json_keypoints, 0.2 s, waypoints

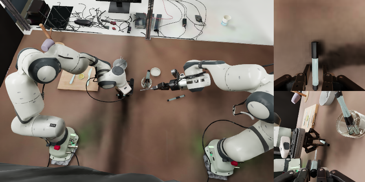R 360 -70 167, -2 89 -45, 23 -43 -87, 14. L 353 175 16, -1 0 -100, -100 -2 1, 28. Camera -146 23 1168, 43 3 -90, 8 -100 1
{"right": {"points": [362.3, -176.9, 220.8, 356.3, -62.5, 181.5, 364.1, -77.1, 152.1]}, "left": {"points": [353.7, 174.9, 135.8, 328.8, 174.1, 15.9, 377.1, 175.1, 15.6]}}

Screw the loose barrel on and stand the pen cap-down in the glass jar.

{"right": {"points": [362.5, -176.8, 220.5, 358.1, -65.2, 175.3, 362.7, -74.0, 157.7]}, "left": {"points": [354.6, 173.1, 133.9, 344.6, 173.1, 13.9, 364.6, 173.5, 13.9]}}
